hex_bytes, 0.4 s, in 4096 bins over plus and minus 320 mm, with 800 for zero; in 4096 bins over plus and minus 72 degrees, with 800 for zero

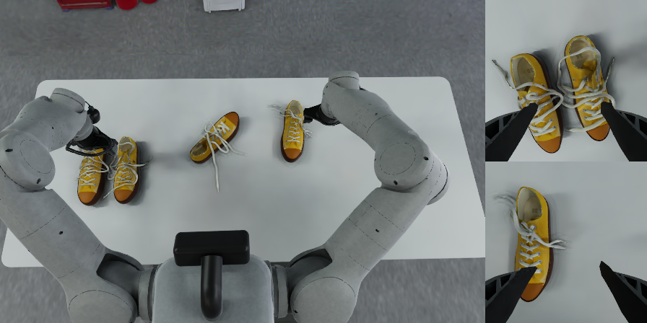R 278 1013 504, 2 99 17, 100 0 -6, 82. L -431 1014 400, 0 100 -1, 98 0 -22, 82. Camera 1157, 2 94 34, 100 -2 0

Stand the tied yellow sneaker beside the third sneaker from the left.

7ED8FA74A8018007FE0008858E474F7FC8098E8000
